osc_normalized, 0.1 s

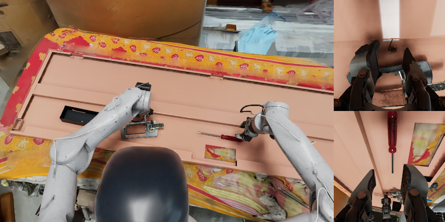R 473 -355 139, 20 20 -96, -97 15 -17, 38. L 582 79 64, 26 -1 -97, -13 -99 -3, 32. Camera 24 -49 1146, 47 2 -88, 5 -100 1

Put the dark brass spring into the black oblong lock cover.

[0.000, 0.000, 0.000, 0.000, 0.000, 0.000, 0.35, -0.004, 0.005, -0.036, 0.000, 0.000, 0.000, 0.47]
